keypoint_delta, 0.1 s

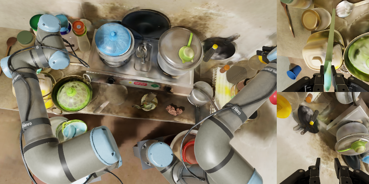R 622 702 406, -34 75 57, -83 5 -56, 33. L -375 925 381, -38 91 -18, 91 35 -21, 17. Camera 1203, 11 96 27, 99 -11 0

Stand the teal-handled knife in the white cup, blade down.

R500500500496500498503500503 L575495493478489493510502491
